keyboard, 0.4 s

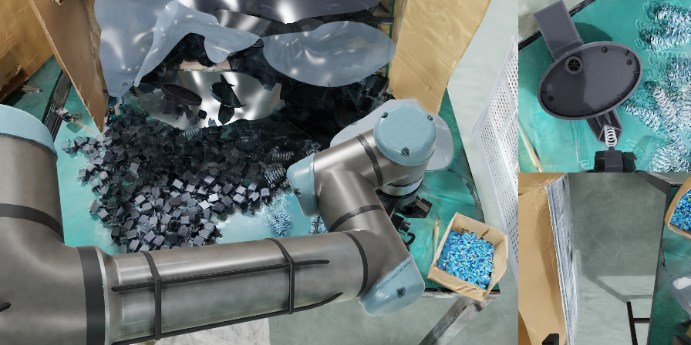R 553 430 351, 3 88 47, -100 0 6, 88. L 199 754 432, 13 97 22, -84 -1 55, 16. Camera 842, -4 82 57, 100 5 0

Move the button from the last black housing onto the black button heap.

L> a3 w2 x16
